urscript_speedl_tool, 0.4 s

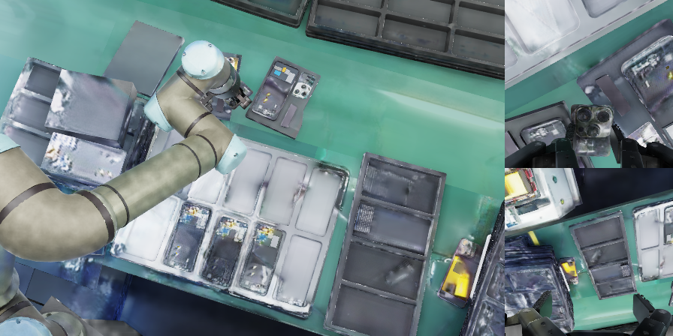R 249 961 -79, 27 88 38, -83 1 56, 88. L -40 1311 557, 19 96 19, -70 0 72, 40. Camera 1383, 0 96 27, 100 0 0

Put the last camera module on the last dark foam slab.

speedl(in_tool([0.000, 0.000, 0.000, 0.00, 0.00, 0.00]), a=5) # right
rq_move(0) # right
speedl(in_tool([0.001, 0.287, -0.020, -0.12, 0.00, -0.47]), a=5) # left
rq_move(167) # left
